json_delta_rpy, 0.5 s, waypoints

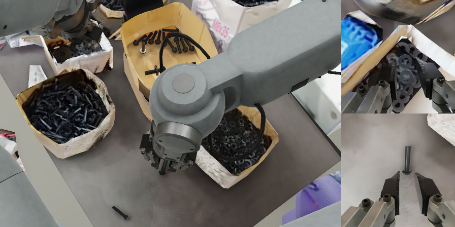R 293 17 31, 0 0 -100, -59 -81 0, 21. L 577 69 48, 21 -19 -96, -66 -75 0, 24. Camera 68 187 860, 35 -24 -90, -38 -92 10

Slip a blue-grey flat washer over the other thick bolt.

{"right": {"position": {"x": 4.6, "y": -6.2, "z": -20.1}, "rotation": {"roll": 0.0, "pitch": 0.0, "yaw": -1.1}, "grip": 0.22}, "left": {"position": {"x": 0.5, "y": -0.6, "z": -12.5}, "rotation": {"roll": 0.1, "pitch": 0.1, "yaw": -0.2}}}
